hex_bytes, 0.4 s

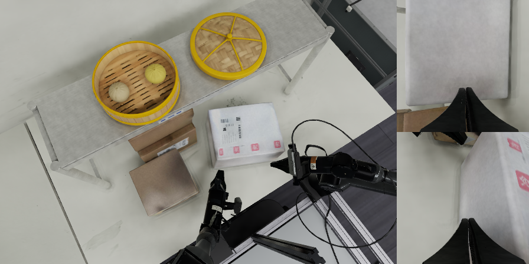R 273 970 190, -79 60 13, -16 -41 90, 0. L 82 1000 160, 20 34 92, 4 93 -35, 0. Camera 1099, 0 95 31, 100 0 0

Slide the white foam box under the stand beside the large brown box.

7717BC81E81E7B5801FFF83B87D8377CC808815FFF
